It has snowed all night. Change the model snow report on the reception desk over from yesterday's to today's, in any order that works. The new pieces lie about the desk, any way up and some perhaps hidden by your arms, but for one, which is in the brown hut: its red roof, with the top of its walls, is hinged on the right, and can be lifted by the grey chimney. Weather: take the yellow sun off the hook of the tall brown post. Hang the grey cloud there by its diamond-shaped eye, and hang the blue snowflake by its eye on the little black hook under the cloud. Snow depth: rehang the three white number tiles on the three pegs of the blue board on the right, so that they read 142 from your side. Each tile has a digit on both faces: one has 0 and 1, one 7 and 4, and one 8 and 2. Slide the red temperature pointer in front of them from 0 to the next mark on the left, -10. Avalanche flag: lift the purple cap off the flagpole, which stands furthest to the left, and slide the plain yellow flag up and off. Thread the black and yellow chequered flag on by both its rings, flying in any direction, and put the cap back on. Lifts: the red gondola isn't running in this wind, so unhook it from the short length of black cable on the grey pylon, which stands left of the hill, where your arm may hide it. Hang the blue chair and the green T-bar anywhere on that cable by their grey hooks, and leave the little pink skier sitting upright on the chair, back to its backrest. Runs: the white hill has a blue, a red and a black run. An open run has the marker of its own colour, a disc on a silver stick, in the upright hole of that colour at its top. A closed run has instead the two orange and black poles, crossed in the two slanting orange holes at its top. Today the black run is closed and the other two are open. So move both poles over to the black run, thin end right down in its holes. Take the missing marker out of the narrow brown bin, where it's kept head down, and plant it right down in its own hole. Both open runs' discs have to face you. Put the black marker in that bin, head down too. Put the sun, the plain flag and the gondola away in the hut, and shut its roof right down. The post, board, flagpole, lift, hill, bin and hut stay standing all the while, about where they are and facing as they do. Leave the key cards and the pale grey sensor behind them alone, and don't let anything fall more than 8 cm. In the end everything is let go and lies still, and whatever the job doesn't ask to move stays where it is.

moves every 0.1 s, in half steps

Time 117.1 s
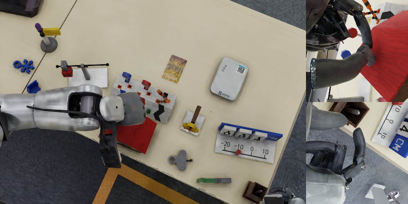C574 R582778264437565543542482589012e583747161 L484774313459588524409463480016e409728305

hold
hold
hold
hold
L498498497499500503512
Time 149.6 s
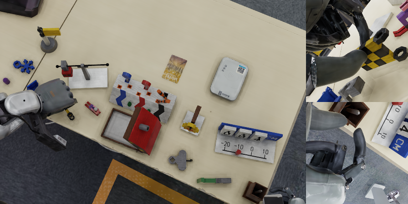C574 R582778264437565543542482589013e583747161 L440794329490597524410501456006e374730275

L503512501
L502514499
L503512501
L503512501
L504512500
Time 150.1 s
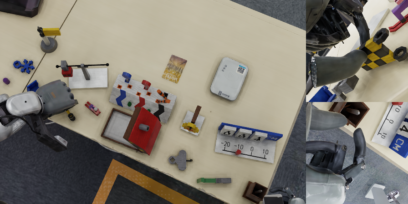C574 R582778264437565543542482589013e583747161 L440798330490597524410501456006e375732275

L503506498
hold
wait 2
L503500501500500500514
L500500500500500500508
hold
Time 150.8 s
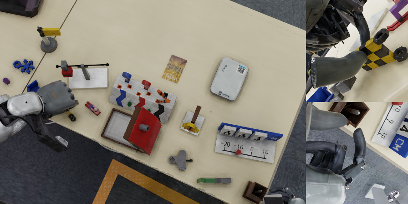C574 R582778264437565543542482589013e583747161 L440798329490597524410501456008e375732275

hold
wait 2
L500498500500500500508
L499498498500500500508
L501482494500500500505
L502468492
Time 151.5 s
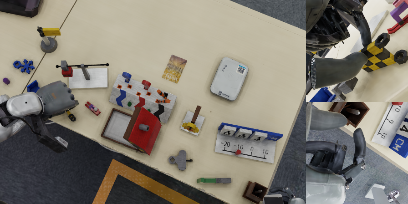C574 R582778264437565543542482589013e583747161 L440796329490597523410501456012e374731275

L502460492
L502462492
L501478494
L499494498
hold
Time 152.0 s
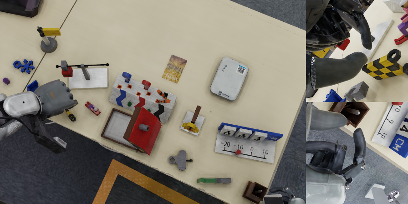C574 R582778264437565543542482589013e583747161 L441790327490597524410501456012e371728275

hold
hold
L514474473500500500523
L530448442500500500523
L549434442501506497512
L558432457501510494500
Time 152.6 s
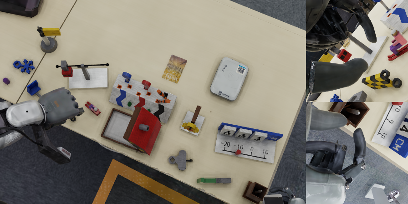C574 R582778264437565543542482589013e583747161 L448780318491597524409502458032e370726274

L570430480503514493500
L577432492503516493500
L577444495505516492500
L572454495505516492500
L562464497504514495500
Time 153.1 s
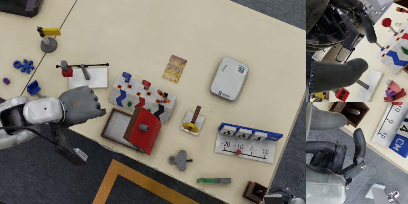C574 R582778264437565543542482589013e583747161 L465767315498596527405507470032e377730281

L563468496506516494500
L569474493507518496500
L566478492505516497500
L567478494507516496500
L570480492510518496500
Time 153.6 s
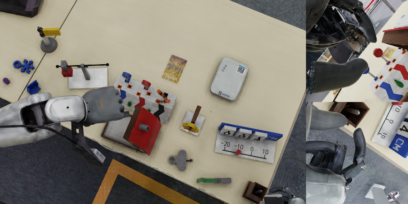C574 R582778264437565543542482589013e583747161 L481761313506595532402511485032e389735288

L566482492508518498500
L565482491509518499500
L569480490512520500500
L565480488511520498500
L566482490512520500500
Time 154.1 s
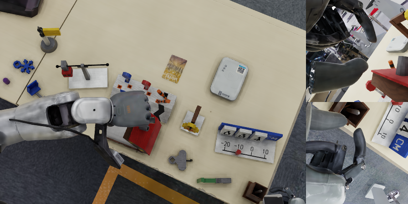C574 R582778264437565543542482589013e583747161 L498757311512592538401512503032e404736296

L570484487514522501500
L558486488513518499500
L558496488514518501500
L566504485518522503500
L548500487513516502500e542474530
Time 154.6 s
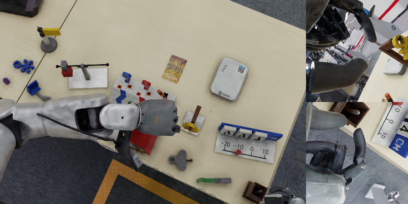C574 R582778264437565543542482589013e583747161 L513756307519586547403510522032e418734302

L540508489513514502500e535472530
L541516494518516503500
L542516488517516504500
L524508493508508502500
L517506494506506501500e518480515
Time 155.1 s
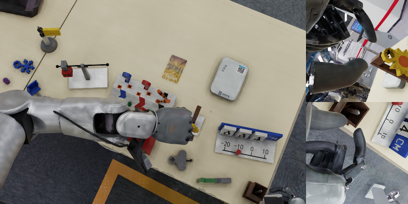C574 R582778264437565543542482589013e583747161 L521759305523582553406505532032e425730306

L520510495508508502500e519478516
L520510497511508503500
L516508495508506502500
L514506496506506501500
L514506496504506500500
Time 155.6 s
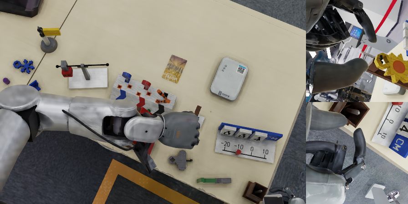C574 R582778264437565543542482589013e583747161 L525761304525578557407502538032e429727307

L512506497504504500500
L511506495506504501500
L511504495506504501500
L508502498
hold
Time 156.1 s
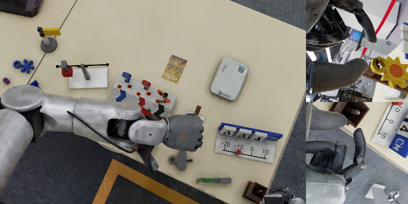C574 R582778264437565543542482589013e583747161 L527762303526577559408500540032e432727307

hold
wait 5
L501508506
L504518514
L505522516
L506518513
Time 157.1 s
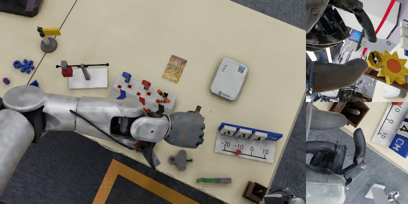C574 R582778264437565543542482589013e583747161 L528765306526576559409500540032e432727307

L502514508498498501500
L501512506
L501512506
L502512508
L502512508
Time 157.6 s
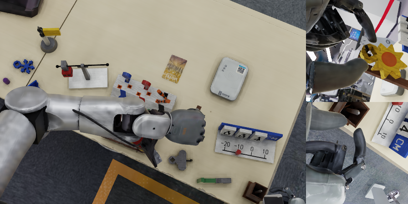C574 R582778264437565543542482589013e583747161 L529768308525577559408500540032e433727307

L502508503
L503504501501500502493
L503504498500500500493
L502504499500500500494
L503502501500500500495
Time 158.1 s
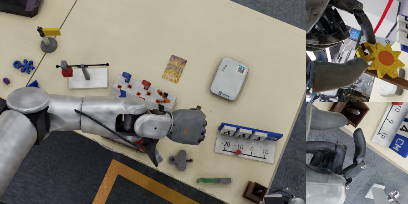C574 R582778264437565543542482589013e583747161 L530769308525577559408499540027e434728306

L502502499500500500485
L500500500500500500487
L500500500500500500493
L500502500500500500493
L500500500500500500493
L499500498
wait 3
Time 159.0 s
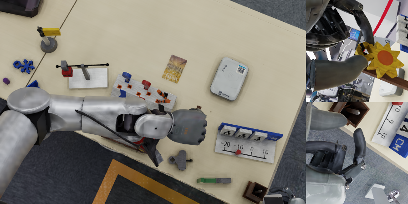C574 R582778264437565543542482589013e583747161 L530769308525577559408499540022e435727306

L499496498492500502490
L498490497484500505490
L499490498481500507490
L500492500481500507490
L499494498481498507490
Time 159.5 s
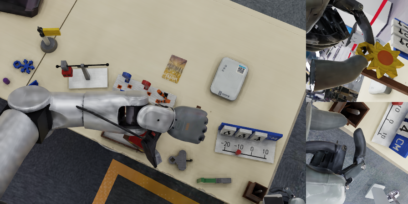C574 R582778264437565543542482589013e583747161 L529768307521586547409500541022e436726307

L499494494481498507490
L498494489489500505490
L496494490
L496494490
L495496491507498496490
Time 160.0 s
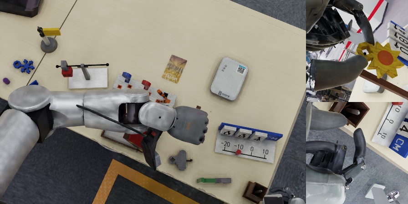C574 R582778264437565543542482589013e583747161 L529766304519588543409500540022e436726307

L495498491515498493490
L493502488517500494490
L494502490519500493490
L496502493511500495490
L495504496
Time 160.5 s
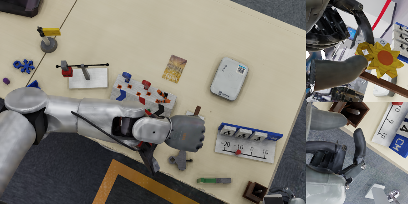C574 R582778264437565543542482589013e583747161 L528766302523581554408500540022e433728307

L498502501
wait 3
L484460505493496497490
L472422508488492496490
L460404515485488491490
L453406515484486489490
